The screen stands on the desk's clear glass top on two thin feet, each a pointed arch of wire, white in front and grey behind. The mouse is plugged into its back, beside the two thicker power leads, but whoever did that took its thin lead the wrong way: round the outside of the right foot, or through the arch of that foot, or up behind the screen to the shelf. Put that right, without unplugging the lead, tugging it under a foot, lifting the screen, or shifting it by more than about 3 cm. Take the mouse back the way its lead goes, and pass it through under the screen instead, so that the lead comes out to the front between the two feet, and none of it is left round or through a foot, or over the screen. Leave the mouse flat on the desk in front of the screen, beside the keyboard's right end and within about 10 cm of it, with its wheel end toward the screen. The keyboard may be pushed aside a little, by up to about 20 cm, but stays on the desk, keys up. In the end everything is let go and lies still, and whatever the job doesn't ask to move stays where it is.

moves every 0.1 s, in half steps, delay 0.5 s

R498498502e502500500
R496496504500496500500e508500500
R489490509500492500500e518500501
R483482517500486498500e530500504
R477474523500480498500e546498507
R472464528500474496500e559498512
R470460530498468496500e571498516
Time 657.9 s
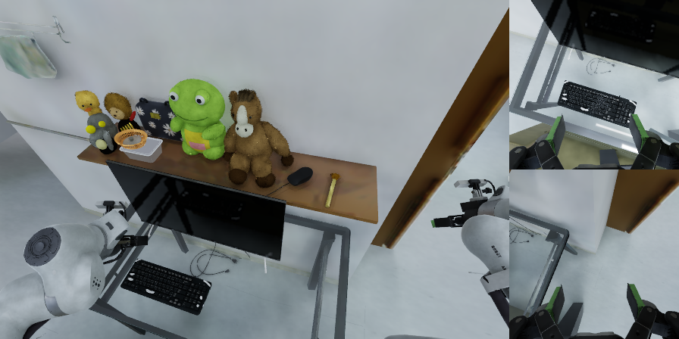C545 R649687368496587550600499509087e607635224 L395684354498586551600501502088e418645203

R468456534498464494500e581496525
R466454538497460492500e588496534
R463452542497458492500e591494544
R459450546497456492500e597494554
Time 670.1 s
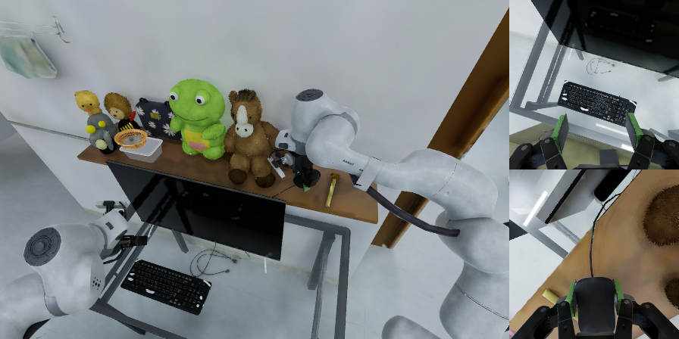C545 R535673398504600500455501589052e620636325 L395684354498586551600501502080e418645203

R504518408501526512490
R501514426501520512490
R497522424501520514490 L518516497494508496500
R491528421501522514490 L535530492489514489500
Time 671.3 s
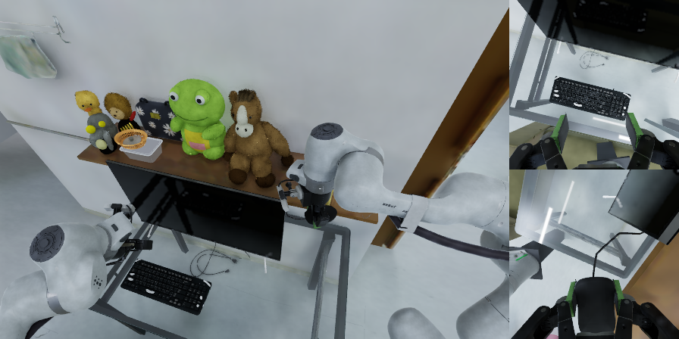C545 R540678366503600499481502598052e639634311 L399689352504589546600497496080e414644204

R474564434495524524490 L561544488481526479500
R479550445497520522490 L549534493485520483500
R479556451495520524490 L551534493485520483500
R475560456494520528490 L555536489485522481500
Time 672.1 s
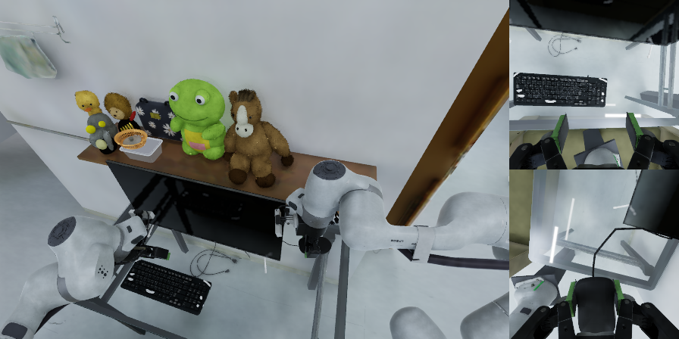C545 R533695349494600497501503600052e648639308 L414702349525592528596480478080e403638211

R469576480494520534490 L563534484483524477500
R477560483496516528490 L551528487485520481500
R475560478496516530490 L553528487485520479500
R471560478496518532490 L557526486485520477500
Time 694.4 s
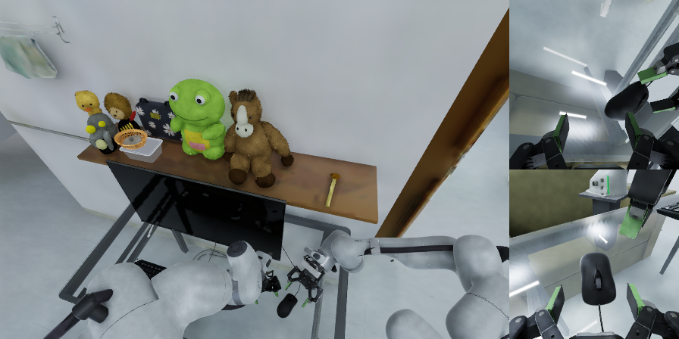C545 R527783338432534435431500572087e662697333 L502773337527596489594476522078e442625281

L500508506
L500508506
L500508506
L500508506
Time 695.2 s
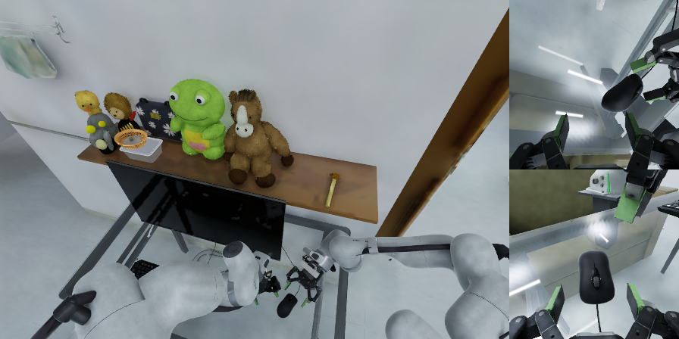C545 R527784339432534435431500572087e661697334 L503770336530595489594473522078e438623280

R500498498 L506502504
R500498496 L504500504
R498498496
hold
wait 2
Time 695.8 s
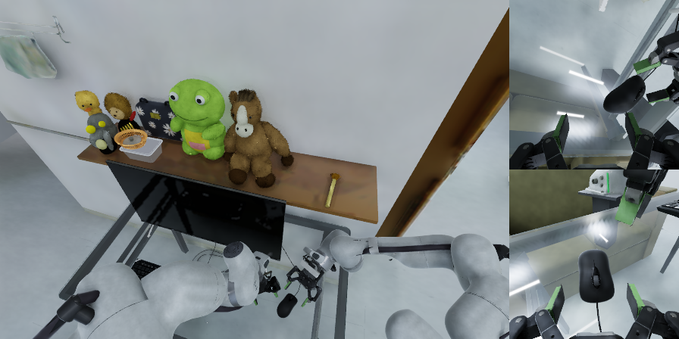C545 R527784339432534435431500572087e661697333 L502771336529595489594474522078e439623280

hold
R498498500500500502460 L498498500496484496500
R498498500500500502460 L496498502492468494500
R498498500500500502460 L494498504491454491500
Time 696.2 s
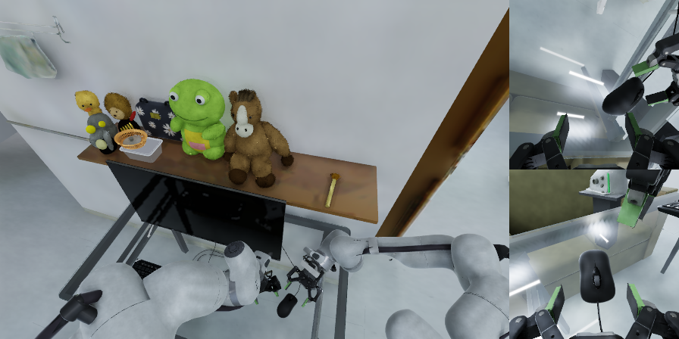C545 R527784339432534435431501572087e661697333 L503771337529595489594474522078e440624280

R498498500500502500460 L490498505489446489500
R515480515500502500460e506478492 L488498501489442489500
R534462530500504500460e517466481 L484498499489442491500
R545460557500510500460 L484498497491446491500
R551466577502516496460 L486496495491450491500
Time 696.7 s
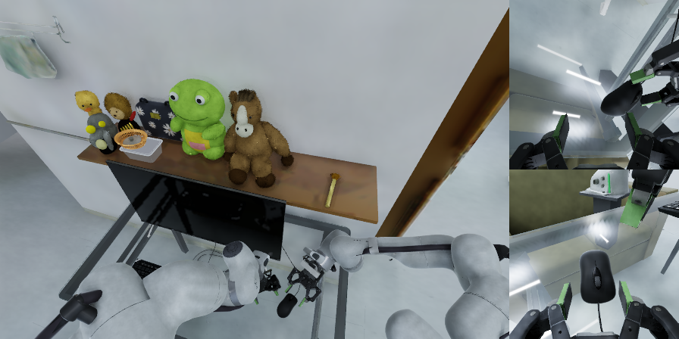C545 R527784339433534435430500572060e661697333 L503771337531594490592473528078e440624280

R551476589504522494490 L486494495491454491500
R544484595502524494490 L486494495490458493500
R538488599502526494490 L486492495490458493500
R532492604502528492490 L486492495491458491500
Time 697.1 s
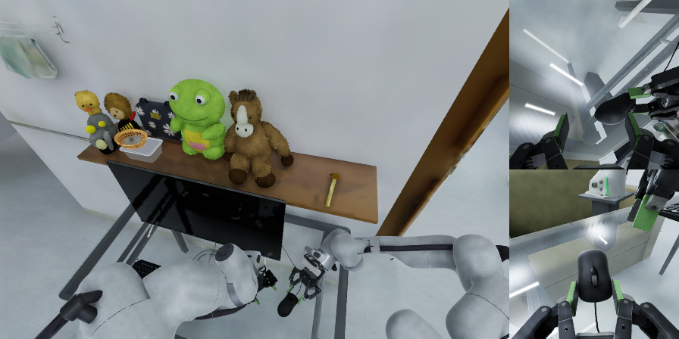C545 R528782340431533435431500573050e662697333 L502771339537593494582470549078e440624281

R519496581502522492490 L487492491492468494500
R517496583500524492490 L487492491494468494500
R514494589500526492490 L487490491492466494500
R518494603499532492490 L486490493492462494500
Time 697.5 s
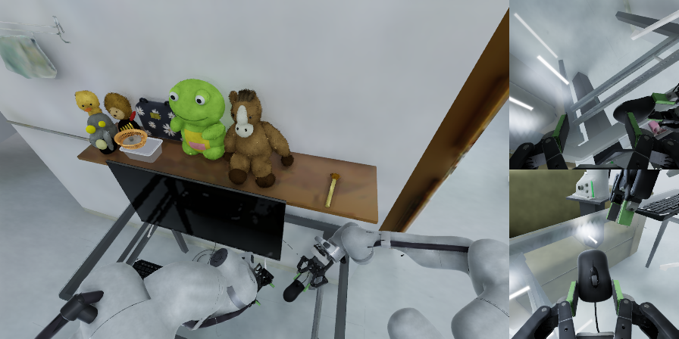C545 R536777352424533444441499580050e667693326 L502771340542591499567470568078e440624280

R515494585499526492490 L487490491492470494500
R508492589499526492490 L487490491492468494500
R500492594499530492490 L487490491492466494500
R495490608496534494490 L485490491493462492500
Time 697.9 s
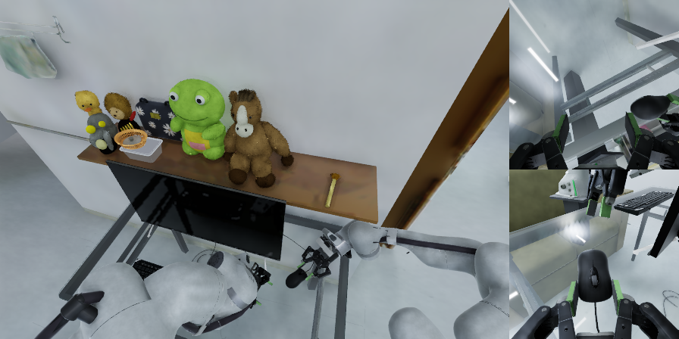C545 R540776364418535454450498587050e669693323 L501771341544590503555471578078e440624280

R495490588496526494490 L487490489494470494500
R482492589496526496490 L485490491494470494500
R470492594496528496490 L482488495493468492500
R457492608498534498490 L480488497493464492500
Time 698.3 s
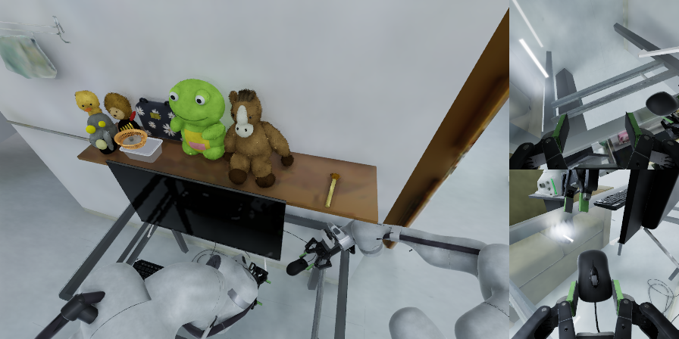C545 R543775375414536465462498593050e670692322 L500771342545589507543472586078e440624280

R458494588498526498490 L482488497495470492500
R446494587496524500490 L480486501495470492500
R436494590496526502490 L476486504495468492500
R428492600496530504490 L471484510495464490500
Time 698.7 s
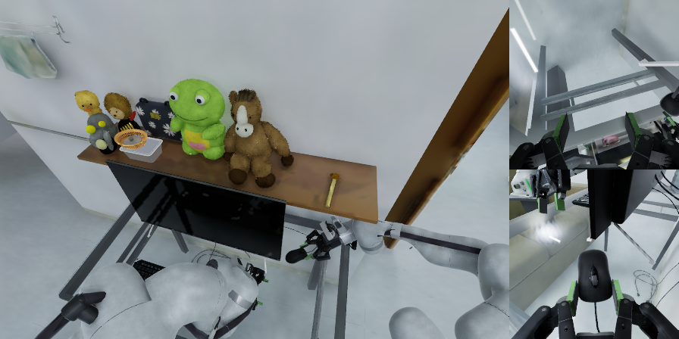C545 R543774386410538477475499597050e670692323 L499771342546588511530473592078e440624280

R437494582498524504490 L475484508497470490500
R427496576498518504490 L471482512497470490500
R419498573498514504490e440526560 L467480516497470490500
R407500576496514504490 L461480520497466488500
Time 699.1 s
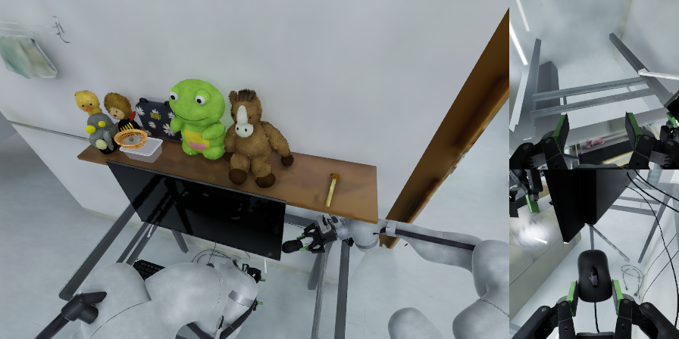C545 R540773396409540487486499599050e668692325 L498771343547587515518475595078e440624280

R422500565498510504490 L467480514499472490500
R412504555498504504490 L465480514499472488500
R407506546498500504490 L463480516497470486500
R397510544498496504490 L457480519497466486500
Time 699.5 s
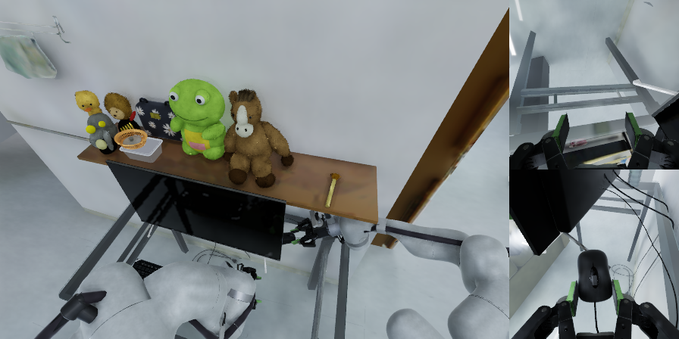C545 R532773406409540497497499600050e662694332 L495771345547586520501477597078e440624281

R414508537 L463480514497474486500
R408510530498494504490 L463482514497474486500
R404512522498488504490e415522547 L461484516497472484500
R397516518496484504490e405522548 L455486519497468482500
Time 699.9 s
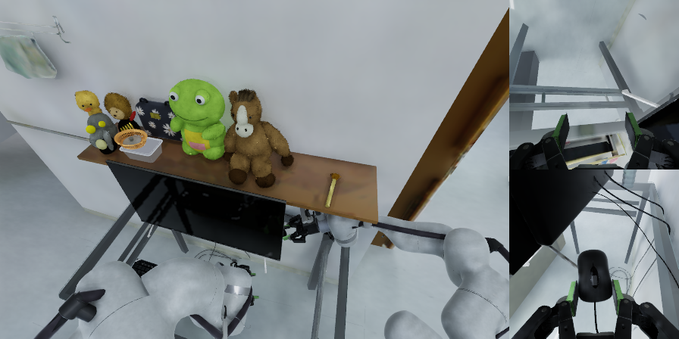C545 R522774411409540499498499600050e654696339 L491771349546585525487478597078e439624282

R413514517498486502490 L463488510497474484500
R409518518502486502490 L459492513497474486500
R405520514502484502490 L459496517497470486500
R397522512502480504490 L452502525497466484500
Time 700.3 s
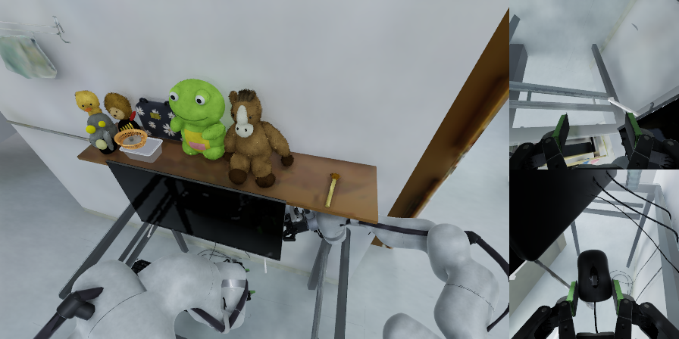C545 R510776413409540495495499600050e645699345 L486771354545584531473480594078e438624283

R415518515502484504490 L461502518497472486500
R439514518502492504490e431518520 L452512527495470486500
R463510520e453508511 L443522539495464486500
R481506517 L446526537493464486500e506510530
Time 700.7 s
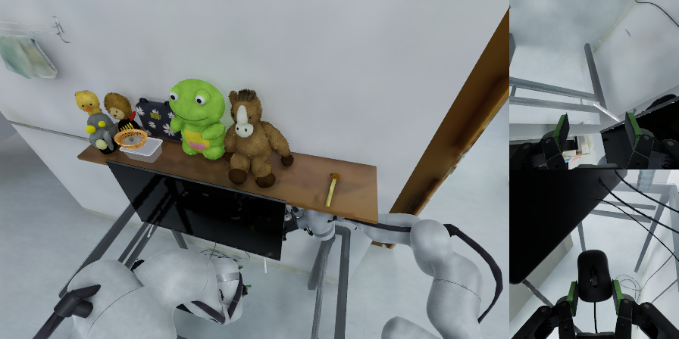C545 R499777413409540487487501599050e635700351 L480771358545582536460483590078e437624284

R489500513 L439532544493460488500e514516537
R487496513 L441532546493460488500
R485494511 L449530549495460488500
R485496509 L468524536495470490500
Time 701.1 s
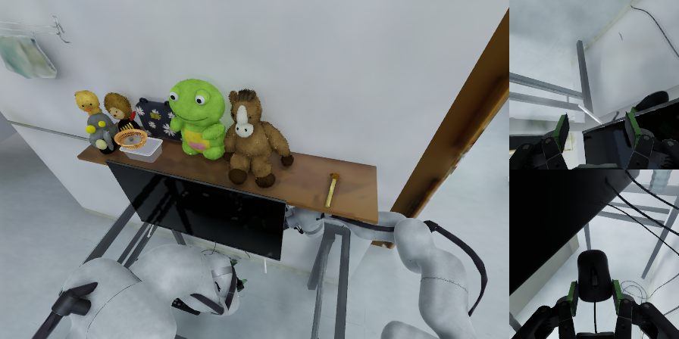C545 R488780412410539481480502598050e625702354 L475771364545579541447486584078e436624286

R486496507 L476522529495474492500
R490498503 L480520525495476492500
R494498502 L480518525497478492500
Re496490502 L481516523497480492500
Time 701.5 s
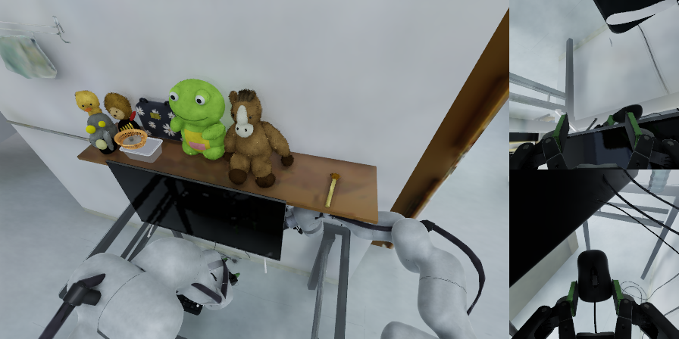C545 R488780413410539481480502598050e624702354 L465774371542578547433491574078e437625290

Re498490502 L483514519498480494500
R504500500 L485512517498482494500
R506504498 L487510515498484494500
R506504496 L487510515498484494500
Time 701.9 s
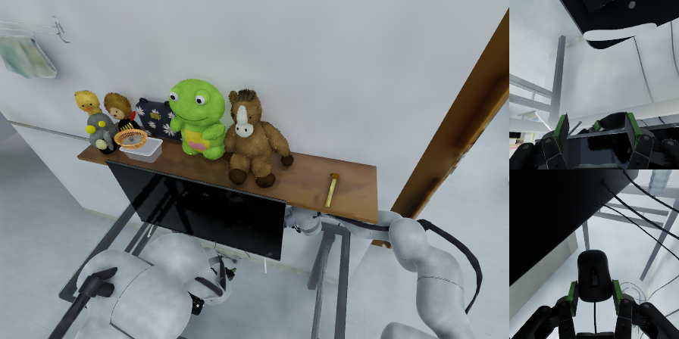C545 R486780414410539481479501598050e622702355 L461777375539577549426495567078e439628294

R504502496 L485510515498484494500
R504500496 L489508511498486494500
L494506508498488496500
L496504504498490496500
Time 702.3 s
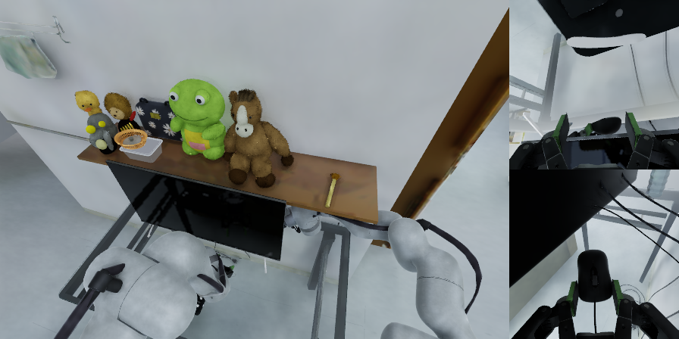C545 R486780415409537481480500598050e621702355 L458778378538577551422497562078e440629296

R500500496 L498502500498492496500
R500500496 L498502500498492496500
R500500496 L498502500498492496500
L498502500498494498500
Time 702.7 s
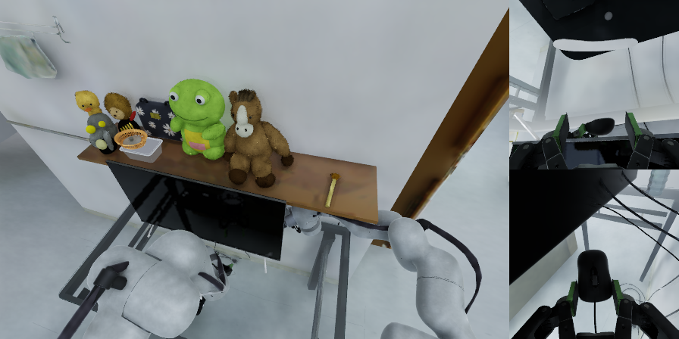C545 R487780415409538481480501598050e621702355 L457779380537577552420498559078e441630297

hold
hold
hold
hold
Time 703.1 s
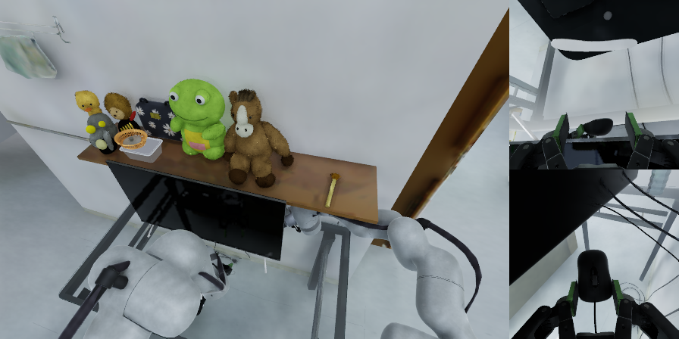C545 R487780415410539481479500598050e621701355 L456780381536577553419499558078e441630298

hold
hold
R492496496500496502490e496508500
R467492478502482506490e480526503
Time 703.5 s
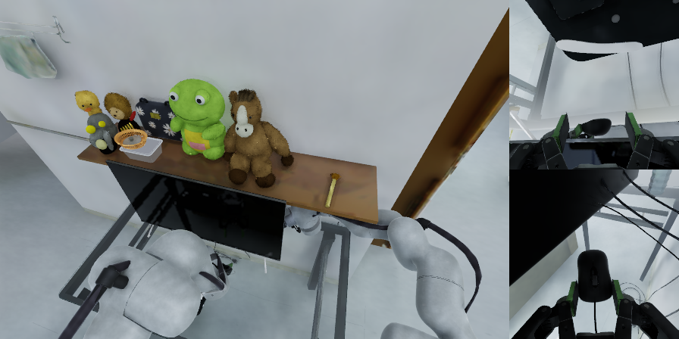C545 R486780414410539481479501598050e621701355 L456780380536577553417500556078e441630298

R441490456501468510490e458552503
R423500443501454512490e434580504
R421522443499452512490e416606501
R435548450494458508490e412618495
R452556459490470505490e426608491
R467546478488486503490e450584491
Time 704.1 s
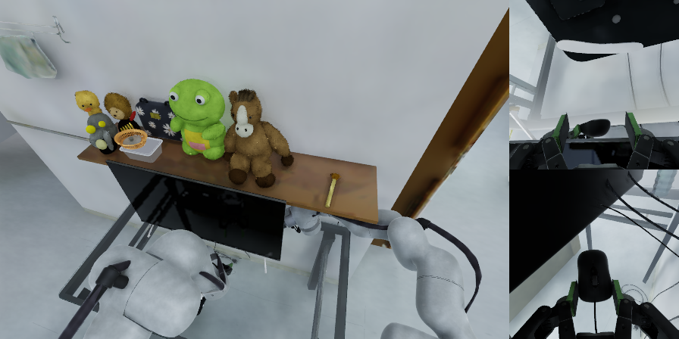C545 R485779411411538476474501597050e620702355 L456780380536577553417500556078e441630298

R484538503492498500490
R497528514494502498490
R501520514
R499516512
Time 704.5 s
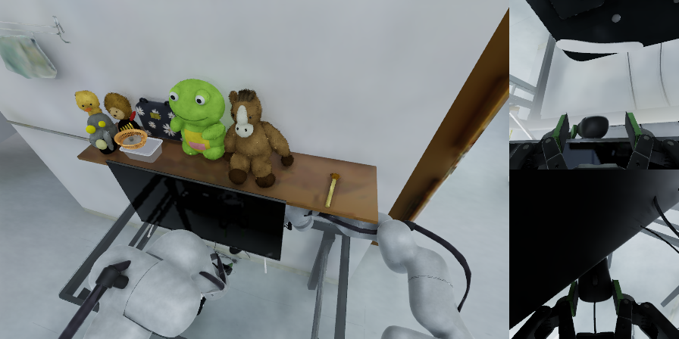C545 R477778400418535454450497587050e613708356 L456780381536577553417500556078e441630298

R498518508
R496518506
R494518504
R494512502
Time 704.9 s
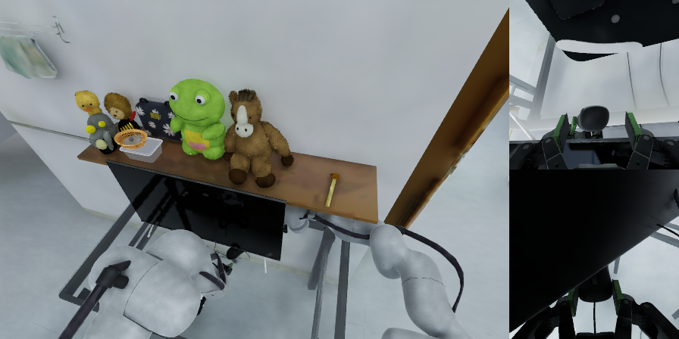C545 R474781398420532450447498585050e608714355 L456780380536577553417500556078e442630298

R496506500
hold
hold
hold
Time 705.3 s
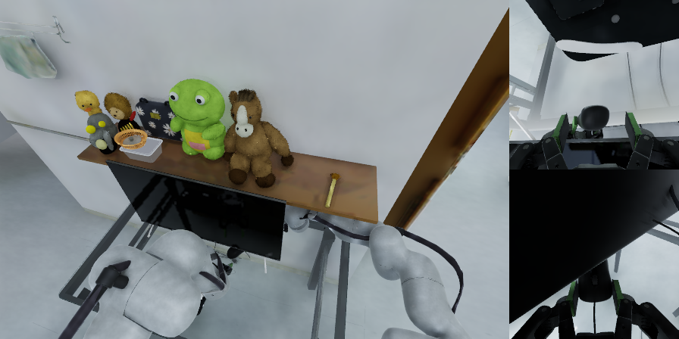C545 R474782399420532450447500585050e608716355 L456780380536577553417500556078e442630298

hold
hold
L513510519
L522518535
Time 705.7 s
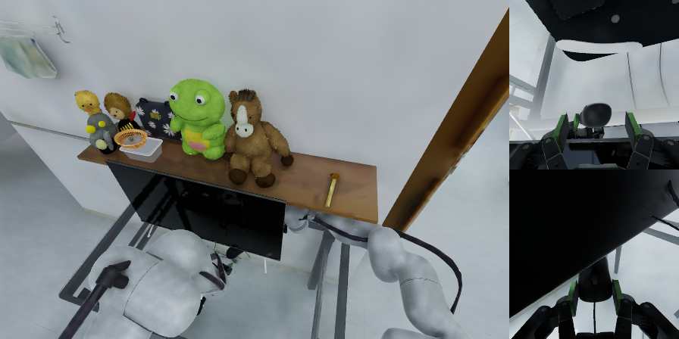C545 R473783399419531450447500585050e607718354 L456780380536577553417500556078e442630298

L524520538
L523524542500502500500
L520524537
L518520535
L514514527
L513510523
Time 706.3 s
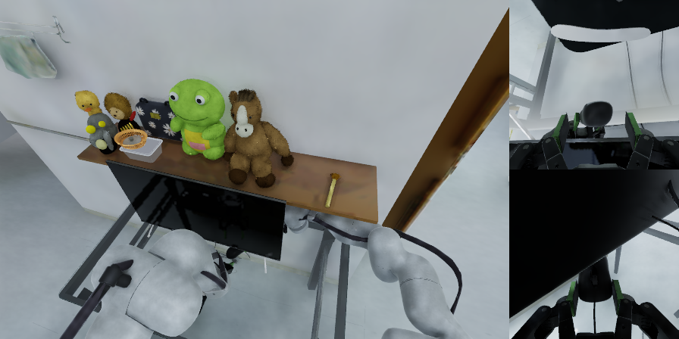C545 R473783399419531450447500585050e607718354 L458780383536576553418500557078e443631299

L511506519
L511504517
L511504517
L511504517
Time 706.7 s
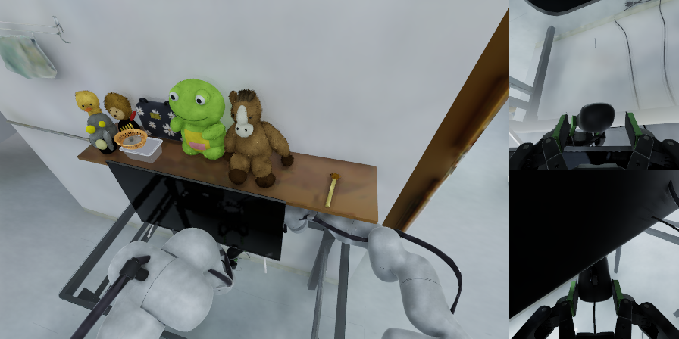C545 R473783399419532450447500585050e607718355 L461783388536577553418499557078e447635302

L509506515
L505504510
L502504506
hold
